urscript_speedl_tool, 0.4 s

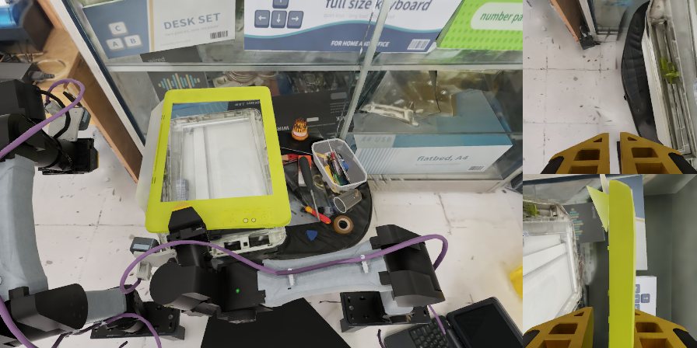R -158 546 255, -33 9 94, 3 -99 11, 15. L -375 542 373, -1 88 47, 100 0 3, 3. Camera 852, -1 85 53, 100 1 0

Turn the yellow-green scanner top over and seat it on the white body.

speedl(in_tool([0.014, -0.103, 0.012, 0.02, 0.01, -0.07]), a=5) # right
rq_move(255) # right
speedl(in_tool([0.000, 0.000, 0.000, 0.00, 0.00, 0.00]), a=5) # left
rq_move(250) # left
